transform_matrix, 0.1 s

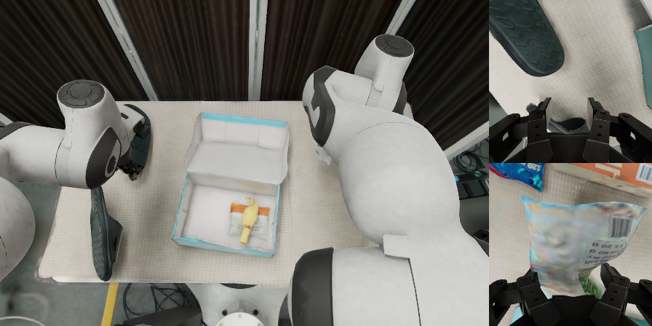R 616 -230 165, -1 0 -100, -95 -32 1, 70. L 437 341 185, -4 16 -99, -39 -91 -13, 44. Camera 189 -9 903, 39 5 -92, 11 -99 -1
right matrix: 0.322 -0.947 -0.009 0.616 -0.947 -0.323 0.004 -0.230 -0.007 0.007 -1.000 0.165; gripper: 0.070
left matrix: 0.921 -0.386 -0.043 0.437 -0.375 -0.913 0.159 0.341 -0.100 -0.130 -0.986 0.185; gripper: 0.044

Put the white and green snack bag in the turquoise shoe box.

right matrix: 0.297 -0.955 -0.008 0.602 -0.955 -0.297 -0.005 -0.208 0.002 0.009 -1.000 0.167
left matrix: 0.921 -0.386 -0.043 0.437 -0.376 -0.913 0.159 0.341 -0.100 -0.130 -0.986 0.185
